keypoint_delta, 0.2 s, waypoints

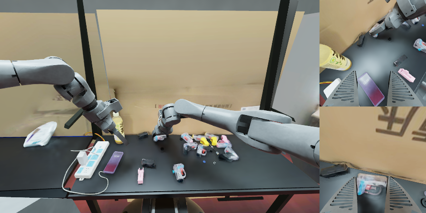R 5 563 681, -14 82 56, 97 0 24, 82. L -194 447 514, 29 92 28, 69 0 -73, 92. Base. Camera 589, 0 46 89, 100 -1 0

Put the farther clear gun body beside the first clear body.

R501493497540501507461501488 L500500500497500503503500497
